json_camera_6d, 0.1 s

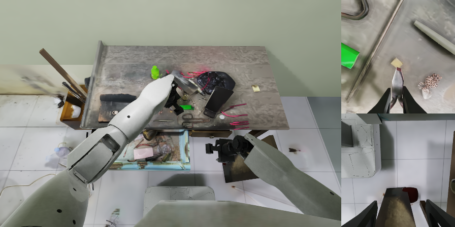R 236 202 850, -26 39 88, 2 -91 41, 59. L -8 -44 936, 0 42 91, -84 49 -23, 15. Base. Head 0 66. Camera 879, 0 -41 -91
{"right": {"position": [0.236, 0.202, 0.850], "rotation": [-0.966, -0.121, -0.230, 0.018, -0.914, 0.406], "gripper": 0.059}, "left": {"position": [-0.008, -0.044, 0.936], "rotation": [0.541, 0.763, -0.354, -0.841, 0.492, -0.226], "gripper": 0.015}, "base": [0.000, 0.000, 0.000], "head": [0.000, 1.150]}

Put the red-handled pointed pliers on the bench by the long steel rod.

{"right": {"position": [0.236, 0.202, 0.850], "rotation": [-0.966, -0.121, -0.229, 0.018, -0.914, 0.406], "gripper": 0.060}, "left": {"position": [0.004, -0.060, 0.961], "rotation": [0.470, 0.802, -0.368, -0.883, 0.428, -0.195], "gripper": 0.000}, "base": [0.000, 0.000, 0.000], "head": [0.000, 1.149]}
